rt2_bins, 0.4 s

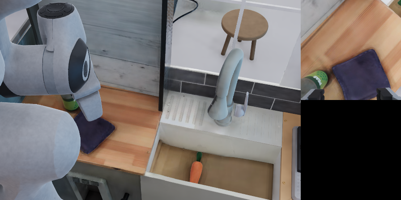R 305 18 229, 3 -2 -100, -72 -69 0, 64. Camera -229 -294 949, 62 16 -77, 25 -97 0

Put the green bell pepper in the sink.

0 115 162 127 130 130 98 33
